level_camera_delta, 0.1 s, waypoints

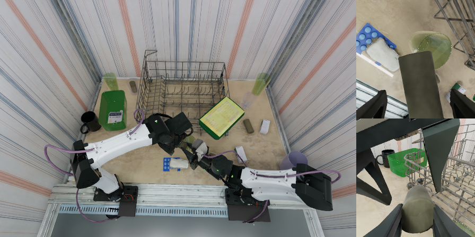R 30 752 331, -75 9 66, 66 -1 75, 28. L -8 753 351, 23 94 26, 62 -34 70, 62. Camera 952, 0 84 54, 100 0 0

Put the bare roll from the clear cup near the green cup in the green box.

R500501500500500499494 L505512506501500499499
